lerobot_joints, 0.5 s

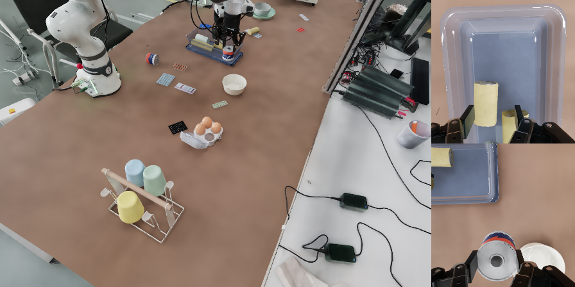R joints 4 23 37 -111 -18 128 -36, 473 -142 157, 0 0 -100, 100 -4 0, 53. L joints -33 30 -24 -112 19 138 -66, 344 21 71, 0 1 -100, -5 -100 -1, 56. Camera 884 -1138 848, -24 54 -81, 89 46 4
{"right_j1.pos": 4.3, "right_j2.pos": 22.8, "right_j3.pos": 37.5, "right_j4.pos": -110.5, "right_j5.pos": -18.0, "right_j6.pos": 127.7, "right_j7.pos": -36.2, "right_grip.pos": 61, "left_j1.pos": -33.3, "left_j2.pos": 29.6, "left_j3.pos": -24.2, "left_j4.pos": -112.5, "left_j5.pos": 19.3, "left_j6.pos": 137.8, "left_j7.pos": -65.7, "left_grip.pos": 64}

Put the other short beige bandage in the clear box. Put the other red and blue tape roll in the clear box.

{"right_j1.pos": 5.0, "right_j2.pos": 22.9, "right_j3.pos": 37.7, "right_j4.pos": -110.4, "right_j5.pos": -18.2, "right_j6.pos": 127.5, "right_j7.pos": -35.2, "right_grip.pos": 15, "left_j1.pos": -28.7, "left_j2.pos": 18.0, "left_j3.pos": -23.6, "left_j4.pos": -120.9, "left_j5.pos": 11.3, "left_j6.pos": 136.5, "left_j7.pos": -73.5, "left_grip.pos": 74}
